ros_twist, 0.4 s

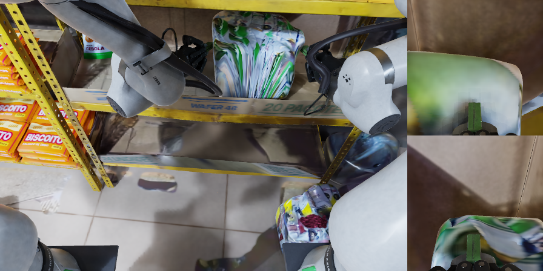R 590 -330 666, 95 23 -19, -19 1 -98, 1. L 612 -50 662, 74 -67 -6, 26 20 95, 0. Camera -113 -15 1230, 58 -2 -82, -2 -100 1

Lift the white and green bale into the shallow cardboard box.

right_twist: {linear: {x: -0.021, y: -0.002, z: -0.020}, angular: {x: -0.07, y: 0.04, z: -0.01}}
right_gripper: {position: 0.000}
left_twist: {linear: {x: -0.018, y: 0.009, z: -0.021}, angular: {x: 0.12, y: 0.00, z: -0.05}}
left_gripper: {position: 0.000}
